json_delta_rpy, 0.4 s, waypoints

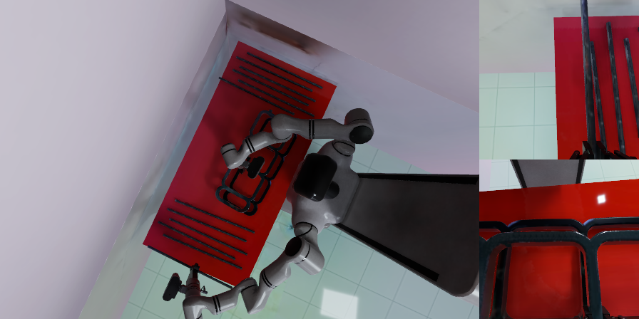R 279 37 68, -25 2 -97, 8 100 0, 15. L 306 571 126, 20 0 -98, -2 -100 0, 11. Camera 302 68 1326, 2 -4 -100, -91 -42 0

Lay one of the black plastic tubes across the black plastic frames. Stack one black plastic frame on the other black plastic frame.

{"right": {"position": {"x": -31.7, "y": 2.8, "z": -7.4}, "rotation": {"roll": 2.5, "pitch": -0.1, "yaw": -0.3}, "grip": 0.00}, "left": {"position": {"x": -0.1, "y": -0.1, "z": -0.2}, "grip": 0.00}}
